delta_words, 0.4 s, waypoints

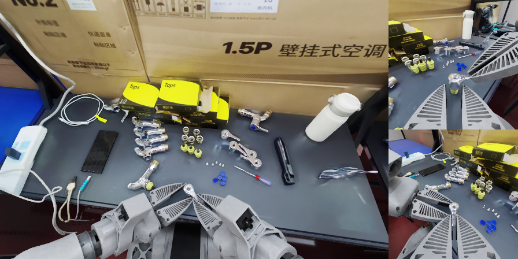R 3 504 100, -52 66 54, 74 3 67, 9. L -36 543 129, 70 50 51, 59 0 -81, 35. Camera 562, -2 85 53, 100 2 0

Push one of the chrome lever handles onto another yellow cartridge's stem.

R right 1 down 1 tipaway 0 open 12 L open 1
